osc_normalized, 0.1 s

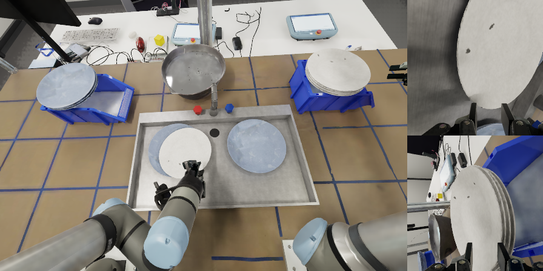R 645 -651 229, 49 71 -51, -27 -43 -86, 32. L 359 36 107, 63 -15 -76, 76 30 57, 30. Camera 227 -10 687, 41 4 -91, -2 -100 -6

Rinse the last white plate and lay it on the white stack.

[0.000, 0.000, 0.000, 0.000, 0.000, 0.000, 0.28, -0.027, 0.024, -0.009, 0.011, -0.012, 0.024, 0.29]
